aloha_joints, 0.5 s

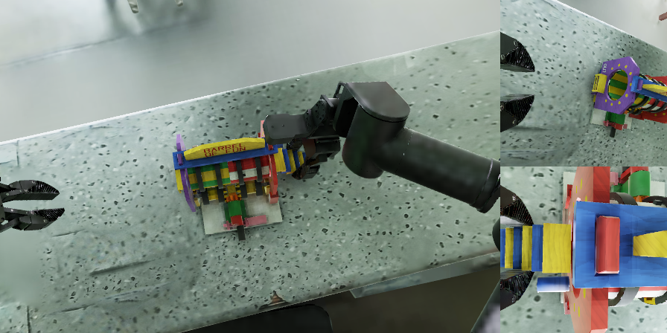R joints -70 -50 81 -104 -14 47 62, 459 -168 48, -1 27 -96, 100 3 -1, 50. L joints -112 90 -108 -119 43 33 -61, 401 300 212, 14 -56 -82, -97 -24 0, 27. Camera 148 -13 1018, 31 -5 -95, -17 -99 0
[-1.954, 1.568, -1.887, -2.070, 0.751, 0.581, -1.066, 0.26, -1.222, -0.865, 1.416, -1.816, -0.243, 0.820, 1.081, 0.47]

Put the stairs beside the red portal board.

[-1.954, 1.568, -1.887, -2.070, 0.751, 0.581, -1.066, 0.27, -1.203, -0.856, 1.423, -1.792, -0.236, 0.798, 1.063, 0.07]
